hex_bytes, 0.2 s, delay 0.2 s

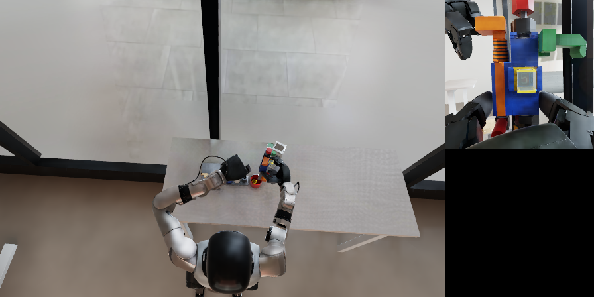R 187 1037 488, -90 -26 34, 34 5 94, 52, tips -14 48 130, -15 109 127, -47 42 59. L 67 969 430, 13 90 41, 95 -24 22, 0, tips 3 81 120, 4 86 125, 45 42 56. Camera 1254, 1 88 48, 100 -1 0

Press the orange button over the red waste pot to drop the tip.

7D58A47AE74F8088309EF80080080080080080080080080080769983580F75B6F3FFF800800800800800800800800800
